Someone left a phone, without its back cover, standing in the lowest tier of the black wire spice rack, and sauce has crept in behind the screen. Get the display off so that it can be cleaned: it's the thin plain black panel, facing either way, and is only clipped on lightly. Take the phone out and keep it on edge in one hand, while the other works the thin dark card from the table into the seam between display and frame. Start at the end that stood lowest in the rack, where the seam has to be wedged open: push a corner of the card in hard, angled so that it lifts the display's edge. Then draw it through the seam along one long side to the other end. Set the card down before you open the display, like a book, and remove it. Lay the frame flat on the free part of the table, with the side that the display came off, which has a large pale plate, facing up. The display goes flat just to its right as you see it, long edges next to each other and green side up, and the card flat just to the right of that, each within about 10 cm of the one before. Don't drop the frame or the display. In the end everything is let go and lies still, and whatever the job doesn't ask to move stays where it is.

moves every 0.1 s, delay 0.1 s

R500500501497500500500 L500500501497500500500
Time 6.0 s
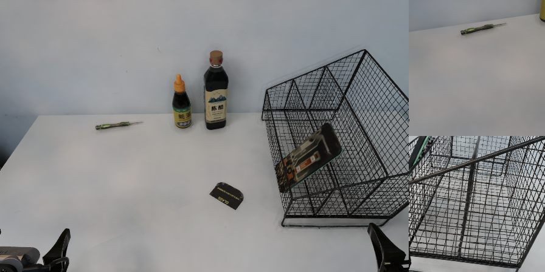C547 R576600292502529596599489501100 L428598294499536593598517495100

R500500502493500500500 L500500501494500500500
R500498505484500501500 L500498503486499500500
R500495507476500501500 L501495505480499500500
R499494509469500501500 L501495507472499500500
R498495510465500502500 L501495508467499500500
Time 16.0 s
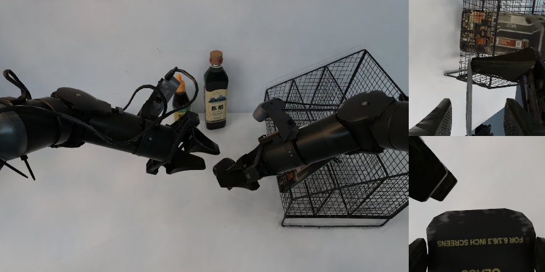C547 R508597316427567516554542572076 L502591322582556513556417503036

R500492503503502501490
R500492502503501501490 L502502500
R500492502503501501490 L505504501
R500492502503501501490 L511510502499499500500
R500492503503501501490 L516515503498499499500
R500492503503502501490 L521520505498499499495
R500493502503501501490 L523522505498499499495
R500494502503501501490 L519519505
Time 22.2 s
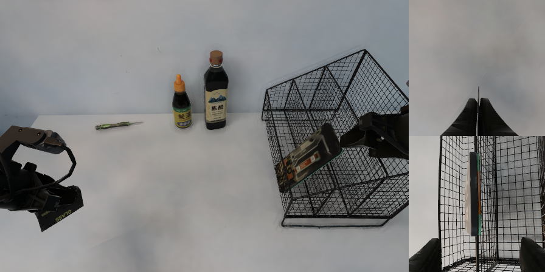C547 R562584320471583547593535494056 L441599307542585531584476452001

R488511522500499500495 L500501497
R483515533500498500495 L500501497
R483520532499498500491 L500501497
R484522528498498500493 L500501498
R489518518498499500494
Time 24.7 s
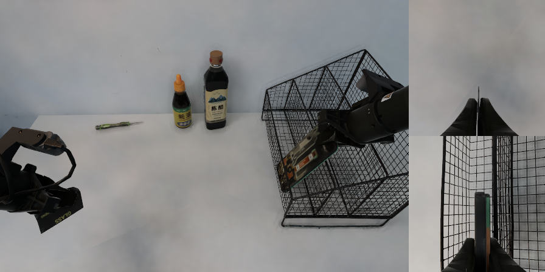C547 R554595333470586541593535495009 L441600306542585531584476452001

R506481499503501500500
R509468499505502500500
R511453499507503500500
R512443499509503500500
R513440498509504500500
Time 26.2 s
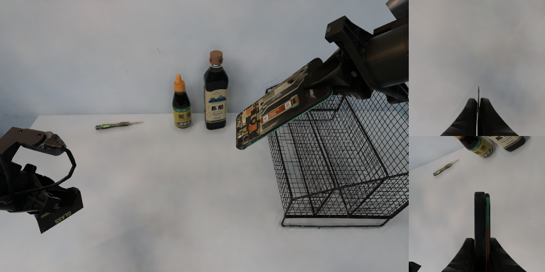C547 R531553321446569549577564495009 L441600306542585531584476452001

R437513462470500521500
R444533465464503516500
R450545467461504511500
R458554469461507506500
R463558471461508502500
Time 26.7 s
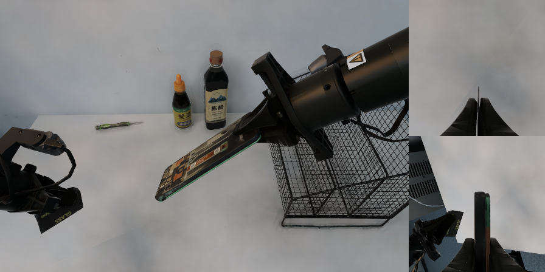C547 R507564306432571519562570463009 L441600306542585531584476452001

R469561473462510498500
R472564475462510495500
R477566476464511492500
R480568477465511490500
R484564480470510491500
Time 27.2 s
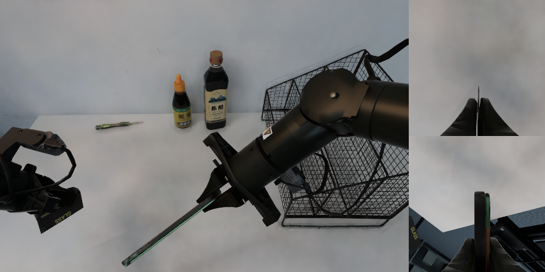C547 R495593296438578488559535427009 L441600306542585531584476452001

R487560482474509492500
R493548489484506495500
R498540495491504498500
R504532502496502501500 L516503485499507500500
R509530506 L531505470498515501500
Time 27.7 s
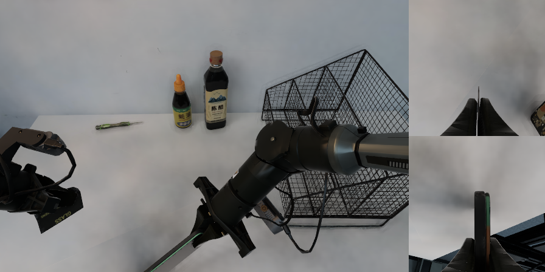C547 R491615292444578473553510416009 L442600306542585531584476452001

R513534507 L546508456496525502500
R514536506 L552509450495532502500
R512532503 L552510449494535503500
R510527501 L550510451493535503500
R508519498499500498509 L536515467494523502500
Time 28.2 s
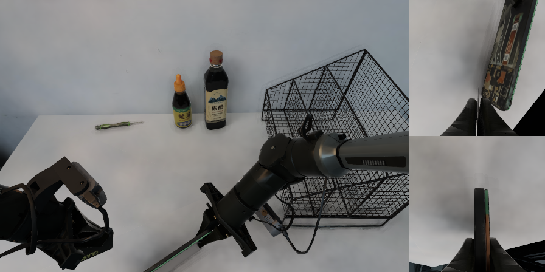C547 R494625296442576473553510416009 L461603287548588508560474424001

R506513497 L523519483496512502500
R505508496 L511515496499503501500
R503504495 L506509503
R503503495 L503504504
R503503495 L503502503
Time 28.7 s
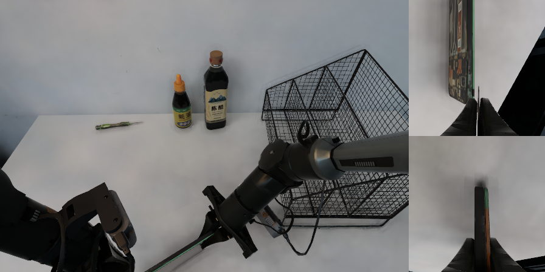C547 R495629297443578474553510416009 L469608279546589496547472416001

R503503495 L503501502
R503502495 L503501502
R503502495 L503501502
R503502495 L503501502
R503502495 L503501502
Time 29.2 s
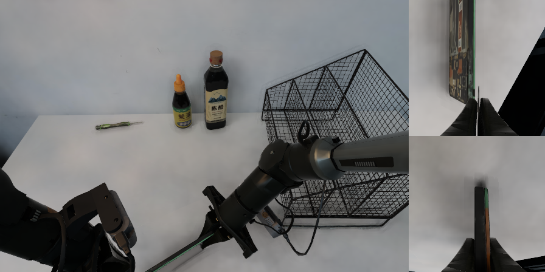C547 R495629297443578474553510416009 L469608279546589496547472416001

R503502495 L503501502
R503502495 L502501502
R503502496
R502502496
R502502497
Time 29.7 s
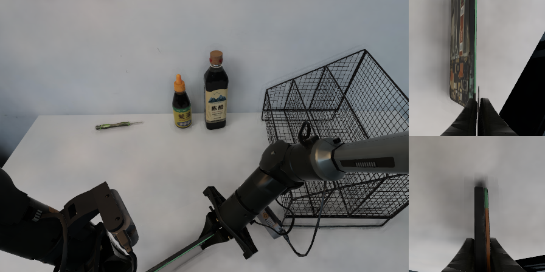C547 R495629296442577474552510415009 L469608280546589497548473416001

R502502497
R502502497
R502502497
R502502497
R502502497
R502501497
R501501498
R501501498
R501501498
R501501497
R502501497
R502501498
R501501498
R501501498
R501501498 L500501501500500500490
R501501498 L499502503
R501501498 L499504504500501500500
R501501498 L498505504
R501501498 L499506502
R501501498 L500507500
R501501498 L500506499
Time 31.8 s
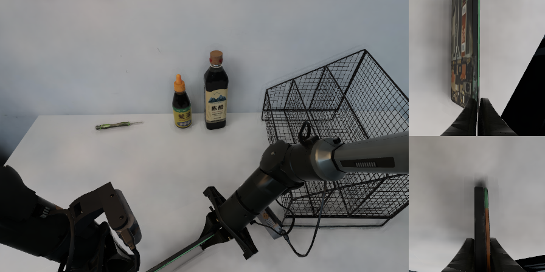C547 R495629296442577474552510415009 L469610280546589496547471416001

R501501498 L500504499
R501501498 L500502499
R501501498
hold
hold
L500502499
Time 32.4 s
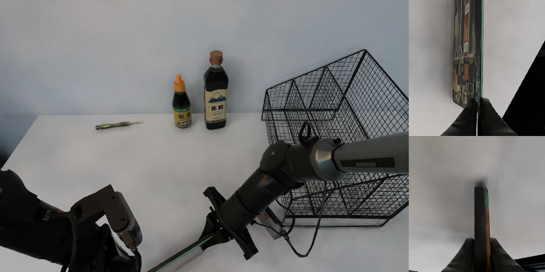C547 R495629296442577473552510415009 L469611280546589496547472417001

L501502499
L501504499
L501505499
L501506499
L501507498
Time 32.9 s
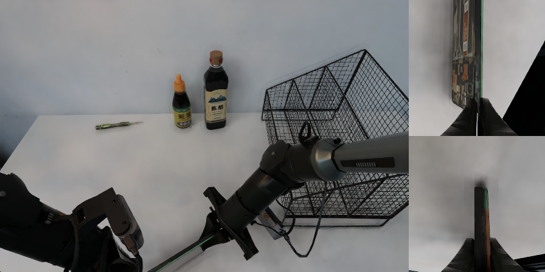C547 R495629296442577473552509415009 L470613280546589496547472417001

L501508498
L500509497
L498512497
L496516497
L494519496
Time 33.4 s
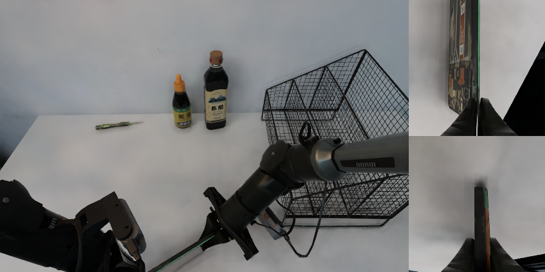C547 R495629296442577473553509415009 L471614279549587497546471416001

L492523495
L491520497500501503500
L493512498500501503500
L500502499
L505498499
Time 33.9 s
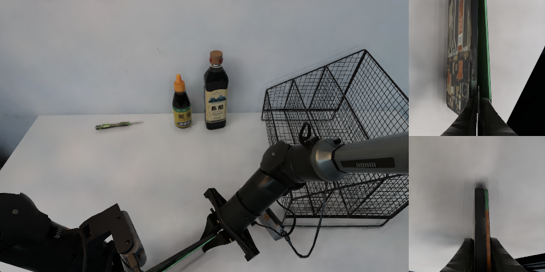C547 R495629295443577472553509416010 L470619278548588496545472415001

L504499499
L502499500
L500498501
L500498501
L500498501
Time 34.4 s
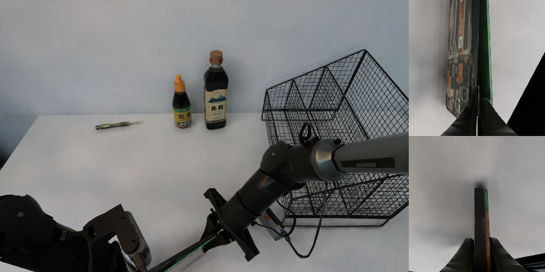C547 R495629295443577472553509416010 L471620278547588496547472416001

L500498501
L500498501
L500498501
L500498501
L500498501
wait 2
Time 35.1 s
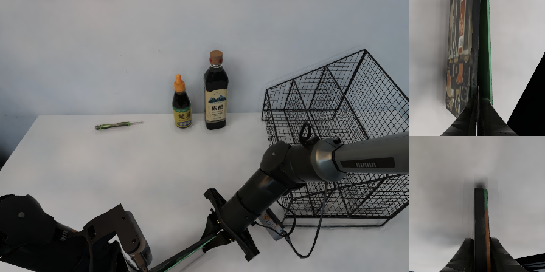C547 R495629295443577472553509416010 L471620278546589496547472416001

hold
R500500501501500501500 L500499500
R500500500502500502500 L501500499502500501500
R501501499506500504500 L503502497506500503500
R502501497509500505500 L504504495509500505500
R502501497512501507500 L505508492511499507500
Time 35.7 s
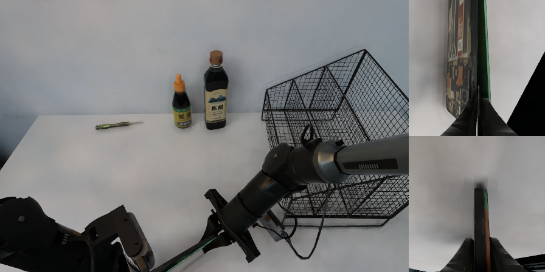C547 R496629295441576474553512416010 L472619277545589499546476415001

R503502497514501508500 L504510491512499508500
R502501498514500508500 L504511491512498508500
R502502499513500507500 L503512491512498509500
R501501500509500504500 L501510494508498506500
R500501501507501502500 L498508496504497503500
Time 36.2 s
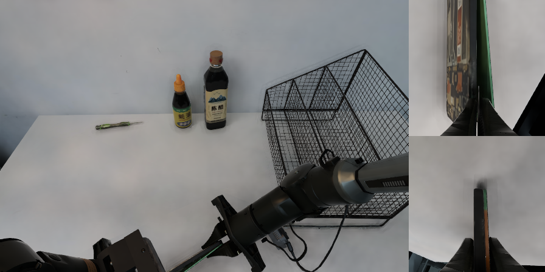C547 R497630293433573486550531419011 L475621274535593515547496412001

R500500501504501501500 L497507498
L497506498
L503505502499499498500
L508504505497499495500
L515502510497500492500
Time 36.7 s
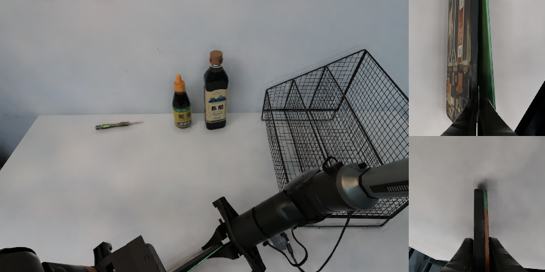C547 R497630293431572489550535421011 L476622274534592517548498412001

L521499514498499489500
L526497517504499492500
L528495520510499495500
L529495520514498498500
L522496515512499499500
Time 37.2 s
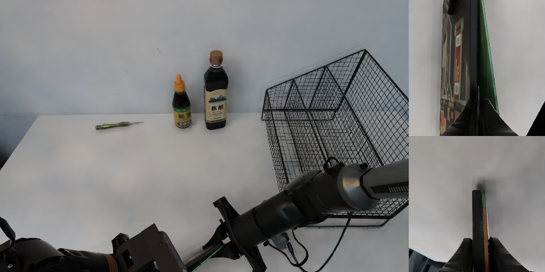C547 R497630293432572490550536421012 L484621279541589518547496412001

L519496514512499499500
L519495513511499498500
L521495513512499498500
L524494513513500497500
R499500498 L529493514516500498500
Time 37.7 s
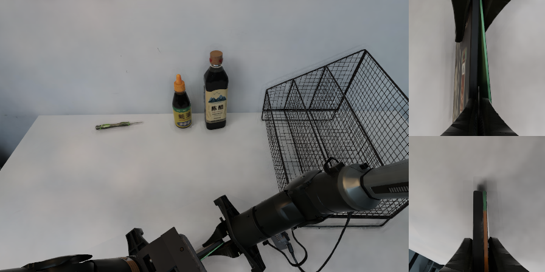C547 R497630295432573492548536420011 L489621283537587533547513413001

R499500497 L526493511512501497500
R499500497 L526493512512501497500
R499500496 L527495512512502498500
R499499496 L527496512511501499500
R499499496 L525496512510501499500
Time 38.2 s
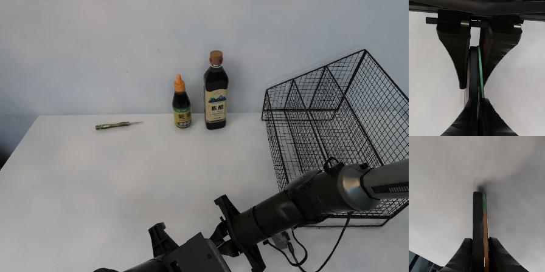C547 R497630295432573492548536420011 L498619288539579547546528416001

R498499497 L519496509507501499500
R498499496 L514496507506501498500
R498498496 L510497505504501499500
R498499496 L508496503
R498499496 L506493501
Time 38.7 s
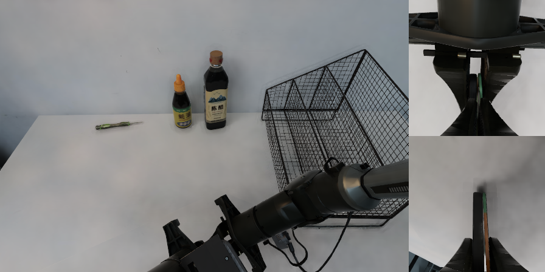C547 R498630295432573493548536420011 L503619291540575553545534418001

R498498496 L505490498
R498498496 L502481492
R498498496 L500473487
R498498498 L498467484
R499498498 L494469483
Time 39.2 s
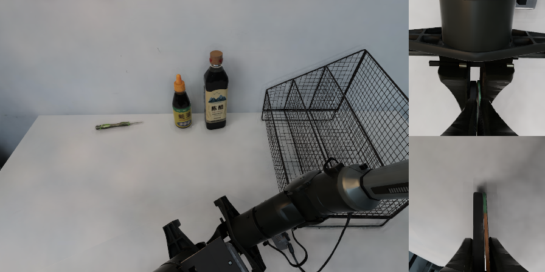C547 R497630294432573492548536420011 L504613288541574554545535418001

R499498499 L492479486
R499499498 L493486490
R499498498 L495494495
R499498499 L497498498
R499498499 L498500499
